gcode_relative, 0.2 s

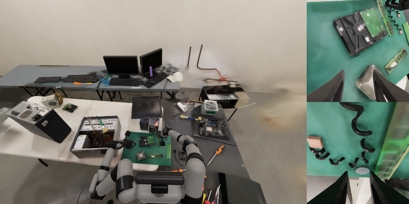R 525 -53 21, 33 -2 -94, 2 100 -2, 31. L 394 218 111, 34 -59 -74, -41 -79 44, 41. Camera -115 14 1223, 68 2 -73, 1 -100 -2

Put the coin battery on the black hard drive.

T1 G91 G1 X0.6 Y2.3 Z-4.0 A0.2 B0.3 C-2.9 S30.4
T2 G91 G1 X0.0 Y0.0 Z0.0 A0.0 B0.0 C0.0 S39.9
